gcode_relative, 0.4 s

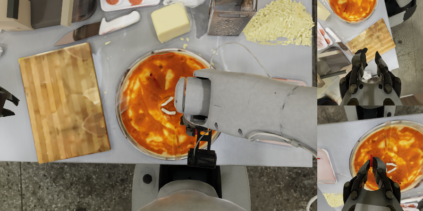R 234 -12 72, -35 2 -94, 7 100 -1, 7. L 300 409 282, -15 -41 -90, -94 34 0, 20. Camera 302 11 833, -1 11 -99, 0 -99 -11

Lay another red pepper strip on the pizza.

T1 G91 G1 X-13.2 Y53.2 Z-5.6 A0.1 B-0.1 C-1.2 S0.0
T2 G91 G1 X0.0 Y0.0 Z0.0 A0.0 B0.0 C0.0 S20.9
